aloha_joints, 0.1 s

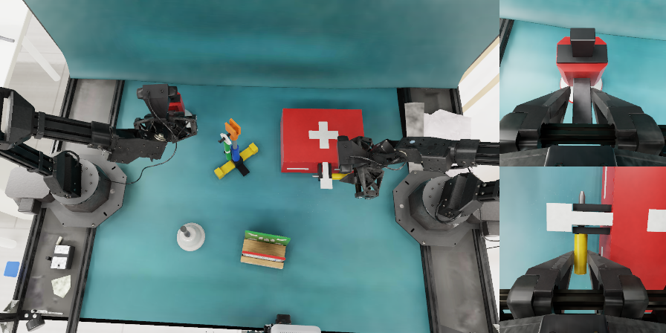R joints -23 -21 63 22 27 -43, 63 -222 78, -2 42 -91, 100 5 1, 15. L joints 10 -8 50 -125 -59 60, 191 244 117, 70 8 -71, 11 -99 0, 22. Camera -254 9 988, 34 2 -94, 5 -100 0
[0.181, -0.141, 0.866, -2.181, -1.035, 1.043, 0.35, -0.407, -0.373, 1.094, 0.389, 0.479, -0.755, 0.23]

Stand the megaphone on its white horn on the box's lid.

[0.180, -0.147, 0.860, -2.185, -1.042, 1.049, 0.08, -0.416, -0.387, 1.101, 0.406, 0.479, -0.774, 0.39]
